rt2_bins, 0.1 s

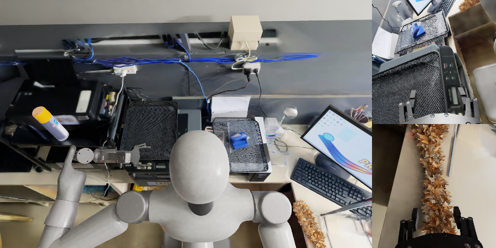R -215 -629 72, 53 -20 -82, 23 -90 37, 58. L 237 231 389, 22 -85 -48, -91 1 -42, 70. Camera -165 36 1277, 54 2 -84, 1 -100 -2

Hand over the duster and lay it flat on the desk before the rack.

0 131 127 124 128 128 128 45 128 128 128 128 128 128 1
